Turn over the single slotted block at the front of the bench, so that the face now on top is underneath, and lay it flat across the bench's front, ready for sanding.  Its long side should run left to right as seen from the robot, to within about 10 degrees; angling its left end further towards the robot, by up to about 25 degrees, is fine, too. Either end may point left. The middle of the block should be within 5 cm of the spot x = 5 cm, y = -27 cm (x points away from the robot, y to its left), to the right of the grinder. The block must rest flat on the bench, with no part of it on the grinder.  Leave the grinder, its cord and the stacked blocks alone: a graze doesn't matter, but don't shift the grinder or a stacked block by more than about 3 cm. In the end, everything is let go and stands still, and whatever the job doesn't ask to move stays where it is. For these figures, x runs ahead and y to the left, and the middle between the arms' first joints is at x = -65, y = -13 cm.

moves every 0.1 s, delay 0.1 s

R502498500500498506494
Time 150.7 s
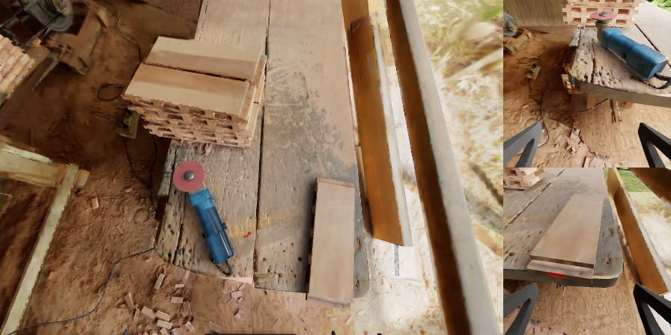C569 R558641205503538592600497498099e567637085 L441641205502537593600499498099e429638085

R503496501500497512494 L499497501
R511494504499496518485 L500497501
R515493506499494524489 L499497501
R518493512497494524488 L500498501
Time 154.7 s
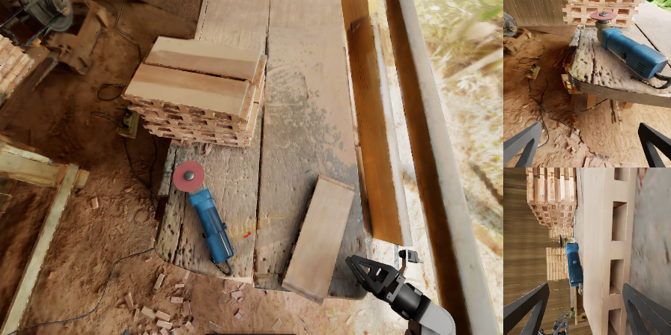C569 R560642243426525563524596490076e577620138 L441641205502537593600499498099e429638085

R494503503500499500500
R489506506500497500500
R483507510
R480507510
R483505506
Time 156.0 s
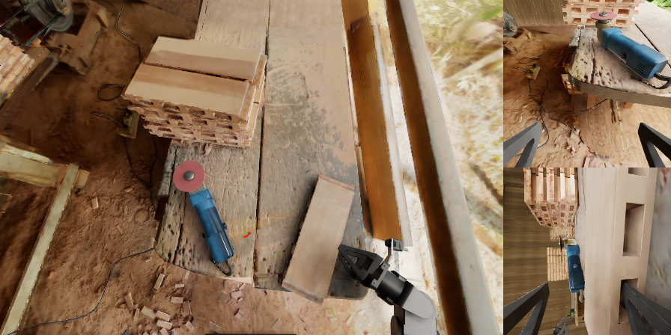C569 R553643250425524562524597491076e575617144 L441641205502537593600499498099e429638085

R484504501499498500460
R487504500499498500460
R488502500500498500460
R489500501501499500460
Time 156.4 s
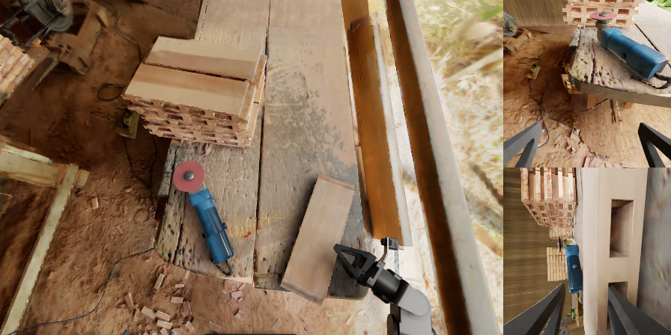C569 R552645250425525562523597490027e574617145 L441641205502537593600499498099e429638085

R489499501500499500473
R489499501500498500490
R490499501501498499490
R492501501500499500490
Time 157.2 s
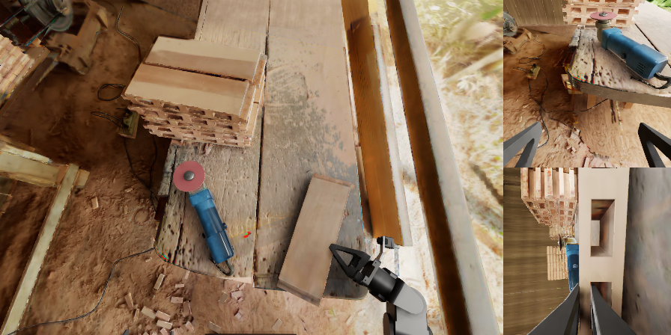C569 R549644250425524561523597491010e573617145 L441641205502537593600499498099e429638085

R499502499
R499502499
R499502499
hold
R499489500503500497490
R498477501506499494490
R497456502516498486490
R500438505524498480490
R503431507529497476490
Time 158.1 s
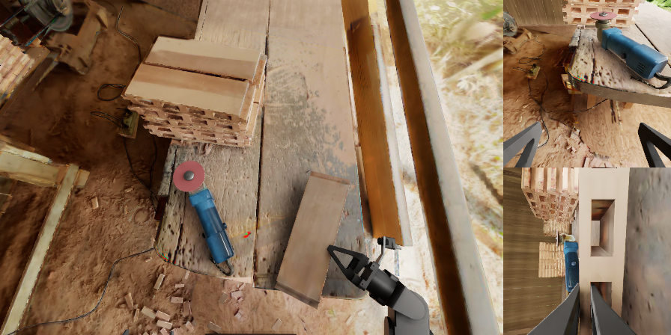C569 R545636250427530561540592503010e572619143 L441641205502537593600499498099e429638085

R506431508529497476490
R508438508528497475490
R513442508528498474490
R513447508527498474490
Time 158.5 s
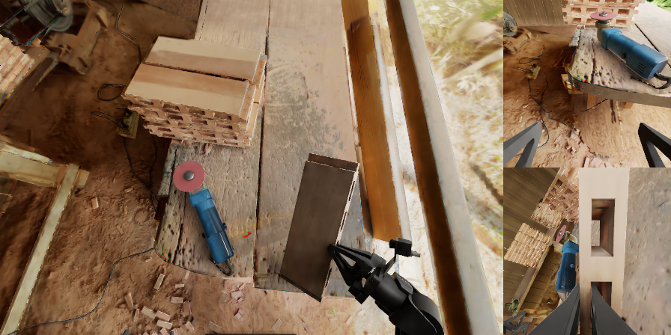C569 R542621251433533566566566534010e575618143 L441641205502537593600499498099e429638085

R510447509527497474490
R508451509526495473490
R508455508526495473490
R509464508525495473490
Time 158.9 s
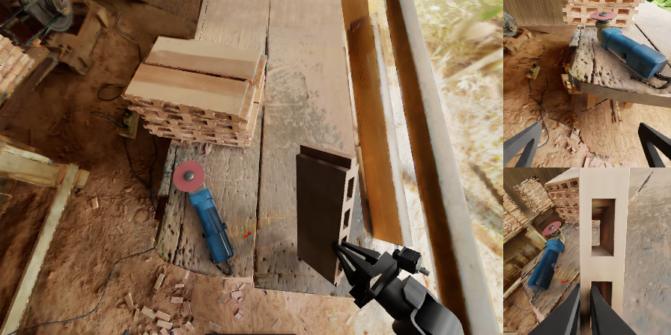C569 R541612253440536572580523555010e581613144 L441641205502537593600499498099e429638085

R508471507523495473490
R508477507522495473490
R506479507522494473490
R506486507521493472490
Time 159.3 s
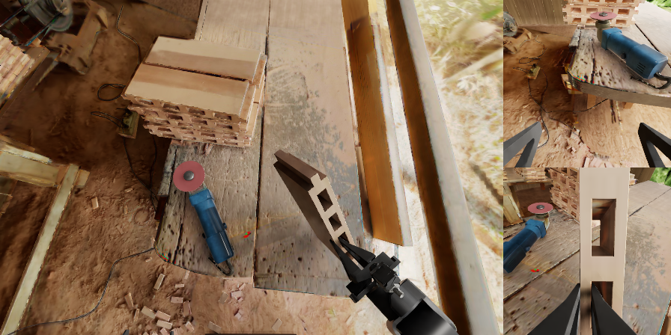C569 R539614255448539576574476563010e587608146 L441641205502537593600499498099e429638085

R506490507520493472490
R506497507519493472490
R505503507518493472490
R504510507517493471490
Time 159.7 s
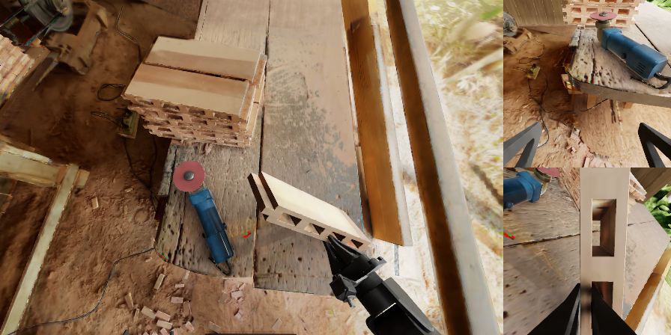C569 R538622256456542579547435560010e591604148 L441641205502537593600499498099e429638085

R504516508516493471490
R505526509514493473490
R508535510512493473490
R510530510508497481490
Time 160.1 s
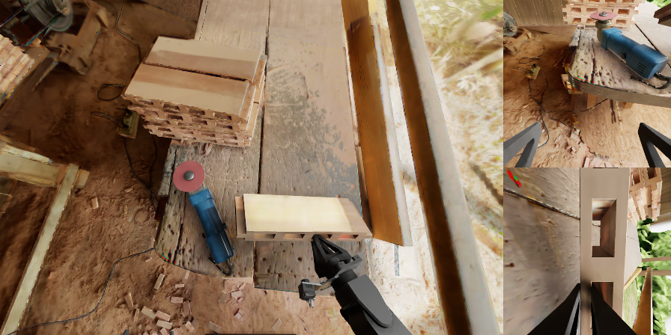C569 R537638256464543583506413548010e590603150 L441641205502537593600499498099e429638085

R508519509505499490490
R503497510505500497490
R503488508503501501490
R505486508
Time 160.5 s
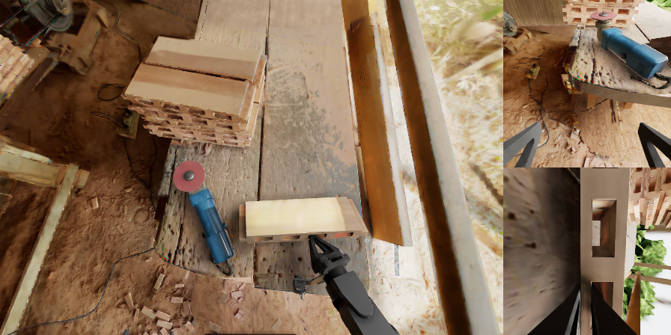C569 R538646257466544583497411546010e588603151 L441641205502537593600499498099e429638085

R505486507
R505486508
R505486507
R505487507
R504488506
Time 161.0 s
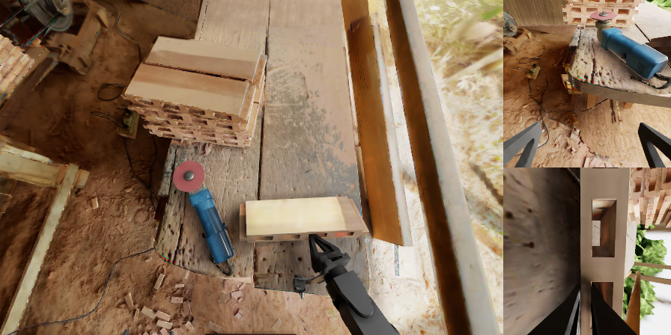C569 R538645258467544583497411546010e588602152 L441641205502537593600499498099e429638085

R504490505
R504493503
R503496501
R501498500
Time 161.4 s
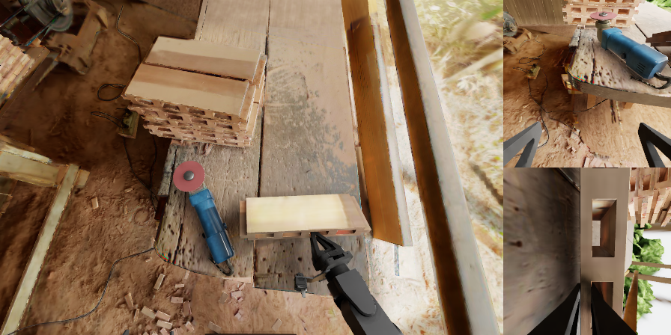C569 R538643259467543584498411545010e588602152 L441641205502537593600499498099e429638085

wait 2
R500505501500498501490
R500512501500496501490
R503515501499499500514
R505514500498501498509
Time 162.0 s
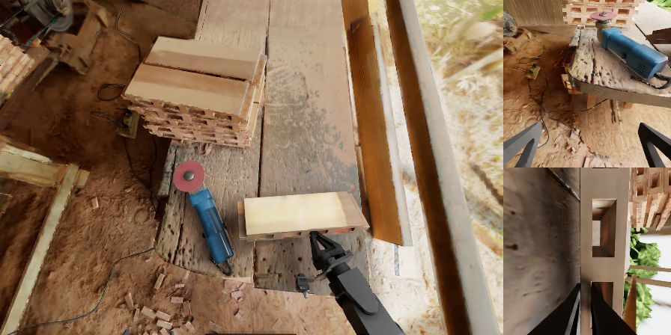C569 R540644260464541584499410543011e588602152 L441641205502537593600499498099e429638085

R497510498498500499507
R497512496
R497514495497499499500
R497514495497499499500
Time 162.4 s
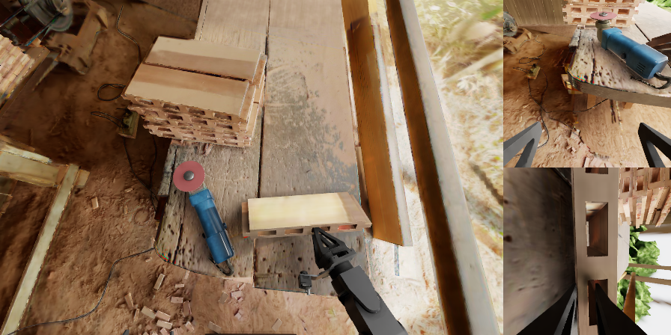C569 R540643260464540584499409542019e588601153 L441641205502537593600499498099e429638085

R497521490494500498500
R498527485491500499500
R498525480490499500500
R500523478489499499500
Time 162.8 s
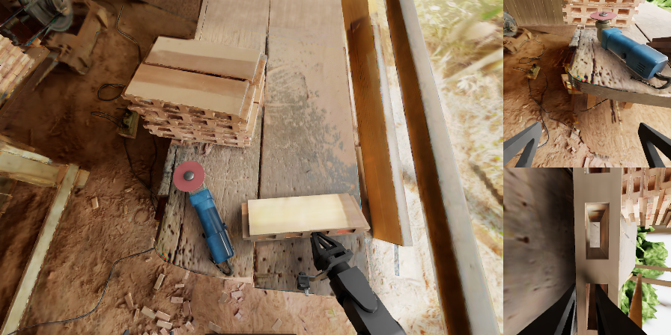C569 R539649257465548580497414550019e588602152 L441641205502537593600499498099e429638085

R500515478490499500500
R502508480491499500500
R504502479492502500500
R503499478493505500500
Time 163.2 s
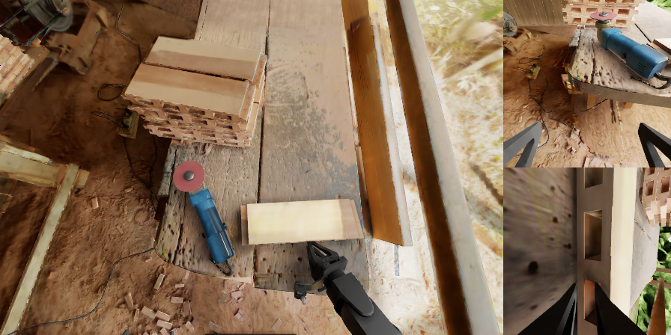C569 R538653250466559573497422562018e589603150 L441641205502537593600499498099e429638085

R500483480493509501513
R500474481492512501513
R495458488495511503532
R491452493496511503526
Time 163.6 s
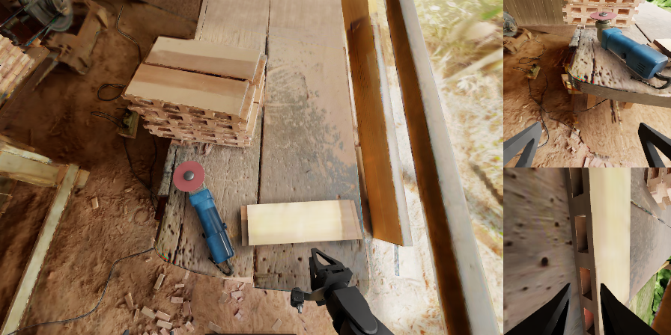C569 R538642245479566572508428569041e590604148 L441641205502537593600499498099e429638085

R489458496498510502538
R482462498499507504526
R488478498499502503514
R496493499
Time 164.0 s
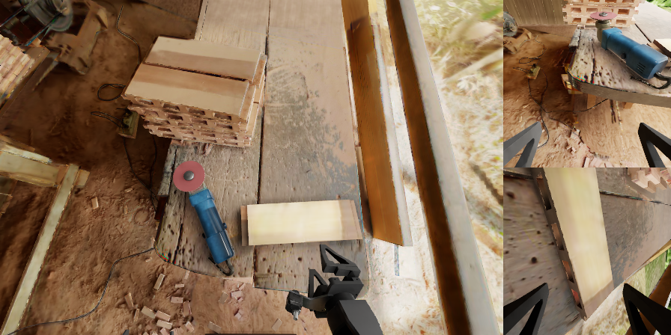C569 R535628244486568572518430569078e587606149 L441641205502537593600499498099e429638085

R502504498
R502506497
R503506497
R503506497
R503505497
R501504498
R501504498
R501504498
R501504498
R501503499
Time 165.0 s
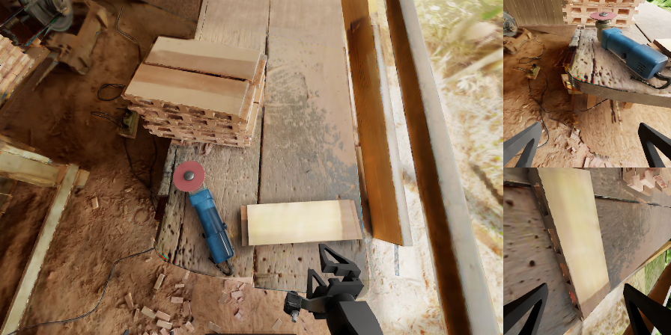C569 R535628244486568572517430570078e587606150 L441641205502537593600499498099e429638085

hold
hold
hold
hold
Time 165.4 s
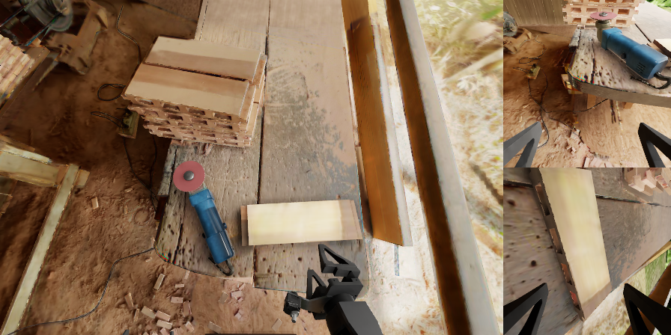C569 R535628244485568572517431570078e587606149 L441641205502537593600499498099e429638085

hold
hold
hold
hold
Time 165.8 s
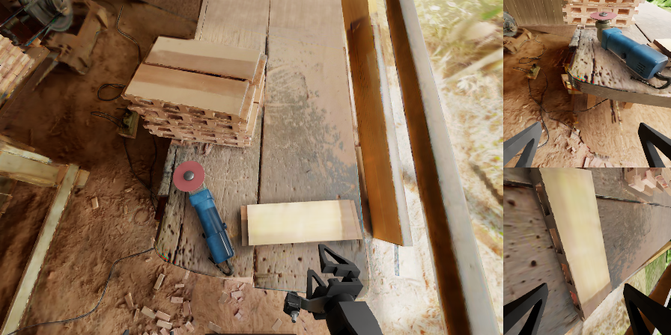C569 R535628244485568572517431570078e587606149 L441641205502537593600499498099e429638085

hold
hold
hold
hold
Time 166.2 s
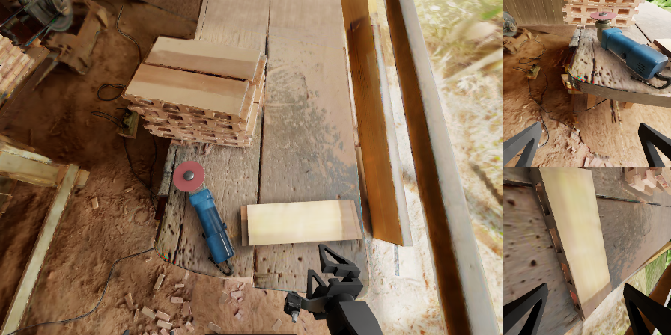C569 R535628244485568572517431570078e587606149 L441641205502537593600499498099e429638085

done
